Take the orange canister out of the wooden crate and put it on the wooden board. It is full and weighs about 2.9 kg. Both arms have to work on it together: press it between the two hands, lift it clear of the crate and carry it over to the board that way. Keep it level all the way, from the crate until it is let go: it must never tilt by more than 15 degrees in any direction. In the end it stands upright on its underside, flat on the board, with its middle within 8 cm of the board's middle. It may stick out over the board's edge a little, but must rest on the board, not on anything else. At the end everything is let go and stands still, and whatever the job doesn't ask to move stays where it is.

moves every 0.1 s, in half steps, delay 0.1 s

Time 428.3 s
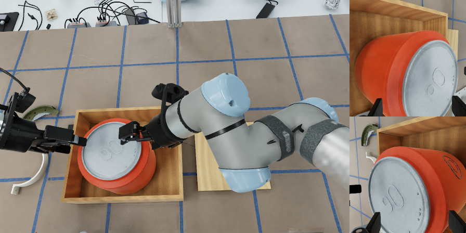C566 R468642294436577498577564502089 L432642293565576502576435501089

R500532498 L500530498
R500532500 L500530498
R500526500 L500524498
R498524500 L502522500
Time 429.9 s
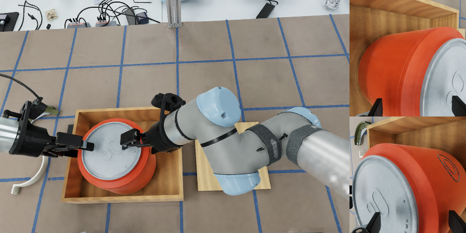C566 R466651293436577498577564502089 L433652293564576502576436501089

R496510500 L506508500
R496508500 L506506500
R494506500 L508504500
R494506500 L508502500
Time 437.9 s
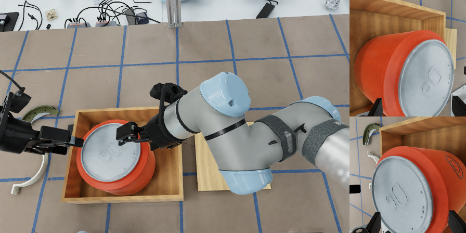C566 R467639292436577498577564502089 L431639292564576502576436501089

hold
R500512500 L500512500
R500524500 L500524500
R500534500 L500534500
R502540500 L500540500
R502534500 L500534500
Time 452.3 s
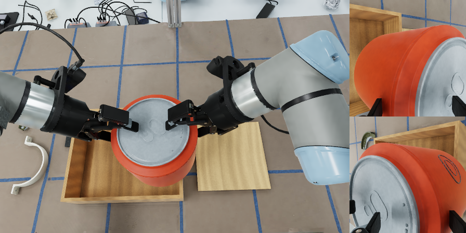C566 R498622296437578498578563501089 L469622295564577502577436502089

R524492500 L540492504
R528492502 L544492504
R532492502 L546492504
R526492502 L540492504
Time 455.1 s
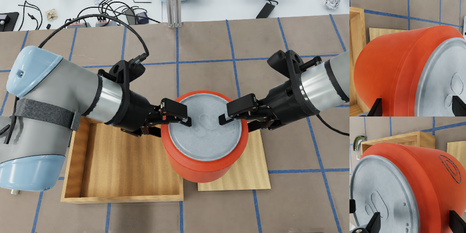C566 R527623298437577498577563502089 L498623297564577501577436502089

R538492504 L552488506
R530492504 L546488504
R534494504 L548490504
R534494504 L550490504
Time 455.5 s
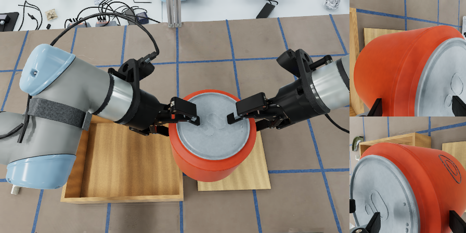C566 R532622299437577498577563502089 L502623298564577501577436502089

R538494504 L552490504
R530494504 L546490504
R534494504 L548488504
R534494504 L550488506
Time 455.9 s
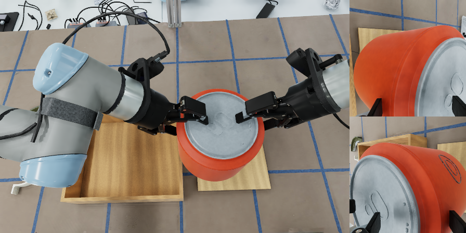C566 R537623299437577498577563502089 L508623298564577501577436502089

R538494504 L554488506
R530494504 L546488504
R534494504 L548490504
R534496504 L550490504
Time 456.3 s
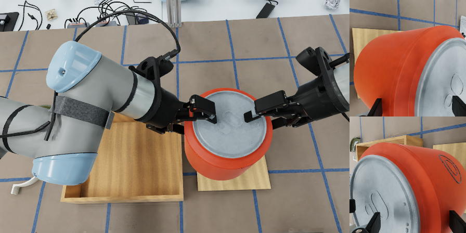C566 R541622299437578498577563502089 L512623299564577501577436502089

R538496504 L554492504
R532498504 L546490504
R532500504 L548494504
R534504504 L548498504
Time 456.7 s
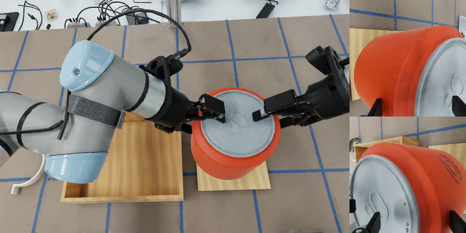C566 R546623300437577498577563502089 L516623299563577501577437502089

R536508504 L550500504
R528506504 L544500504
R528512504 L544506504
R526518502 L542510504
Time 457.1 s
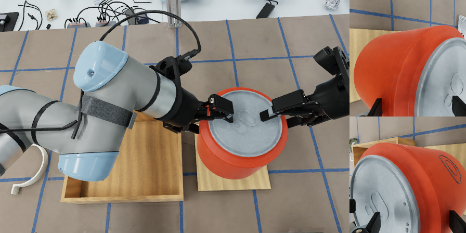C566 R551624300437578498578563502089 L521624300563577501577437502089

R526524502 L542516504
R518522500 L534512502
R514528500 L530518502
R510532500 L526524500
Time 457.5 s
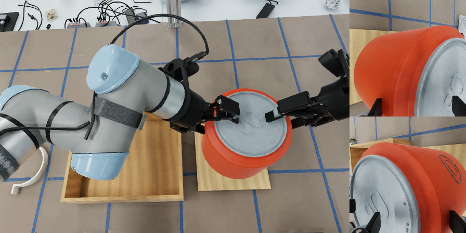C566 R554626301437578498577563502089 L524627300564577502577436502089

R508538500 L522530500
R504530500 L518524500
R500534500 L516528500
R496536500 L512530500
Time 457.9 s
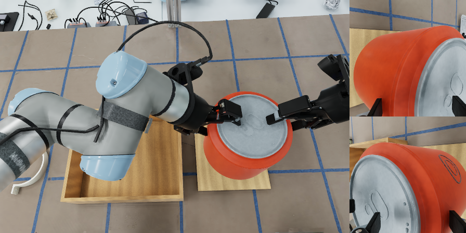C566 R556631301437578498578563502089 L526631300563577502577437502089

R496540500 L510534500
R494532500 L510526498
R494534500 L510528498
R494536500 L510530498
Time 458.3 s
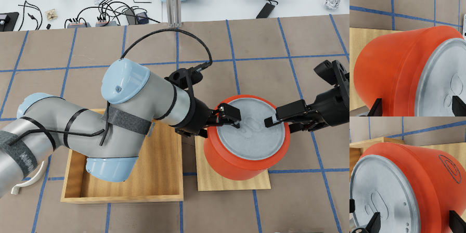C566 R556635301437578498578563502089 L526635300563577502577437502089

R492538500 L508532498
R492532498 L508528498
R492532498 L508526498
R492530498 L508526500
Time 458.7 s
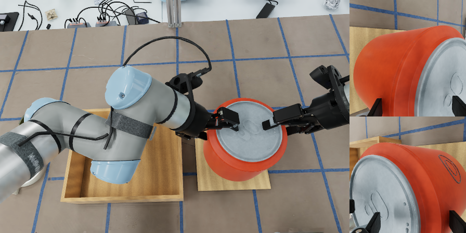C566 R556640301437578498578563502089 L526640300563577502577437502089

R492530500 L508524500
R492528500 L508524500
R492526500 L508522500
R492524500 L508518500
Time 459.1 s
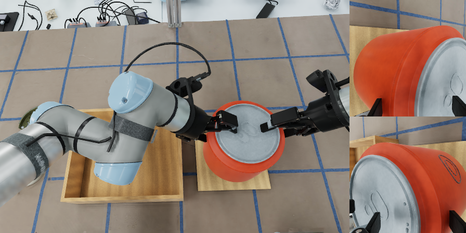C566 R556644301437578498578563502089 L526644300563577502577437502089

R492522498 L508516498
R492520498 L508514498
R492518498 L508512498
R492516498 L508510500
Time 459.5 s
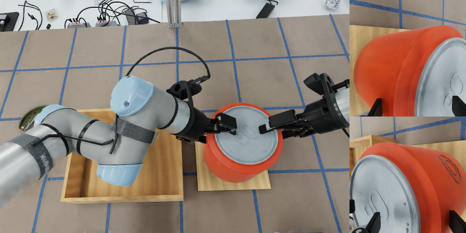C566 R556647301437578498578563502089 L526647300563577502577437502089

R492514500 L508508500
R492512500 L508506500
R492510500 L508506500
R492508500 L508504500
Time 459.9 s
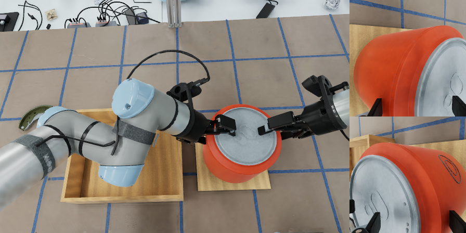C566 R556649301437578498578563502089 L526649300563577502577437502089

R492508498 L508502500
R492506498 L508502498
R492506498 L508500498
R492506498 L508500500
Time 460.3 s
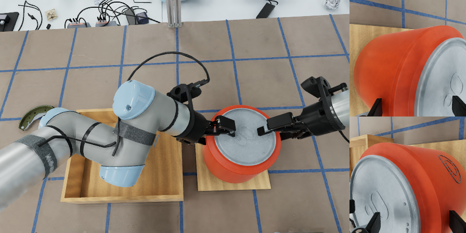C566 R556650301437578498578563502089 L526650300563577502577437502089

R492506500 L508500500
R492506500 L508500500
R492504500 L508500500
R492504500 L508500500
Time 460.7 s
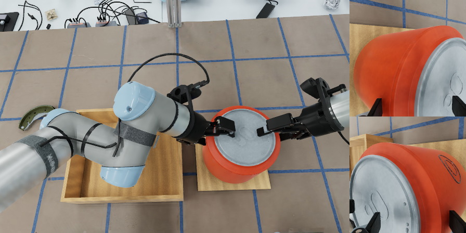C566 R556651301437578498578563502089 L526651300563577502577437502089

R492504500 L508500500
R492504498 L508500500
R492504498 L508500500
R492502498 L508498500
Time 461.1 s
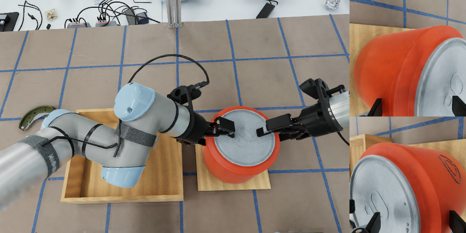C566 R556652301437578498578563502089 L527652300563577502577437502090

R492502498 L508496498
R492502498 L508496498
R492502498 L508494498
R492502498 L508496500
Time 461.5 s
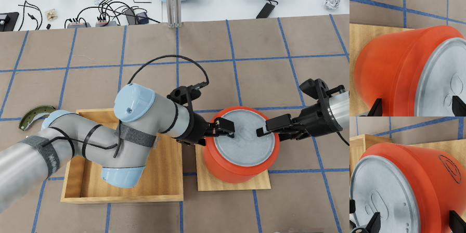C566 R556652301437578498578563502089 L526652300564577502577436502089

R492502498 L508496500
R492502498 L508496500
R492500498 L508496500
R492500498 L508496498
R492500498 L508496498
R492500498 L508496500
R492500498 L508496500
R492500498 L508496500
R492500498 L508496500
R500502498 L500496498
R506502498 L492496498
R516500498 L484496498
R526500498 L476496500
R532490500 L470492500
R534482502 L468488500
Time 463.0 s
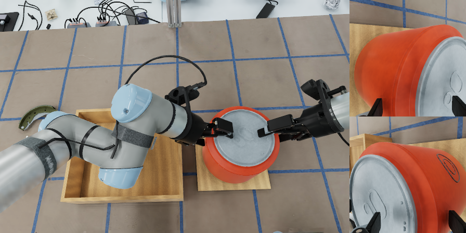C566 R557652301436577498577564502089 L525652300564576502576436502089

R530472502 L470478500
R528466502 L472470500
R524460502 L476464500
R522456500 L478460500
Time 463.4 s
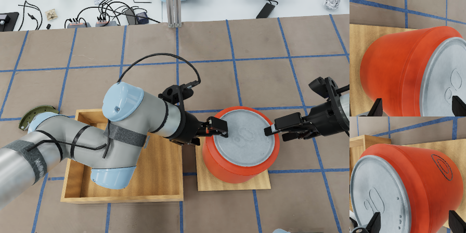C566 R561650301436577498577564502089 L522650300564576502576436502089

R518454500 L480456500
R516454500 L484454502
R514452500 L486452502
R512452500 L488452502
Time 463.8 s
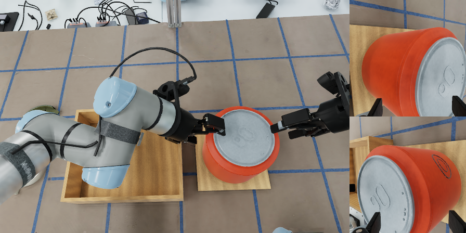C566 R563645301436577498577564502089 L519645300564577502577436502089

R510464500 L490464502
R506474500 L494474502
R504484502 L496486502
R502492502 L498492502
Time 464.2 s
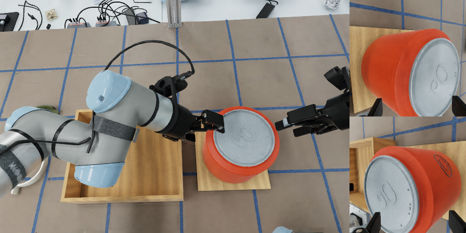C566 R564640301436577498577564502089 L518640300564577502577436502089

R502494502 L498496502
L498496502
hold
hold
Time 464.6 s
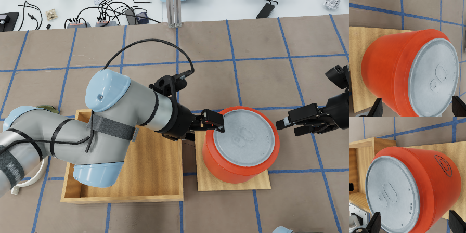C566 R564639301436577498577564502089 L518640300564577502577436502089

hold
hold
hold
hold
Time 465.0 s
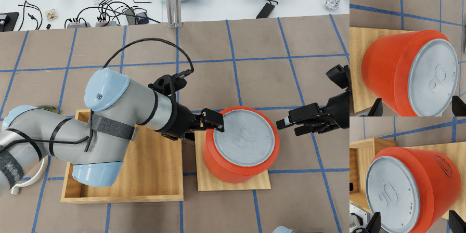C566 R565639301436577498577564502089 L518639300564577502576436501089

hold
hold
hold
hold
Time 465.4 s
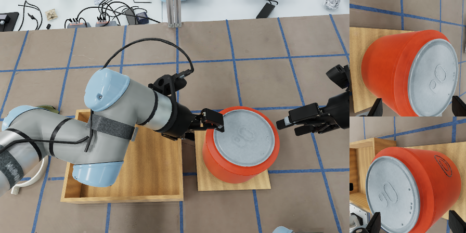C566 R565639301436577498577564502089 L518639300564577502576436501089

hold
hold
hold
hold
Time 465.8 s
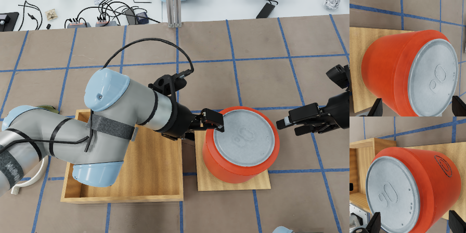C566 R565639301436577498577564502089 L518639300564577502576436501089

done
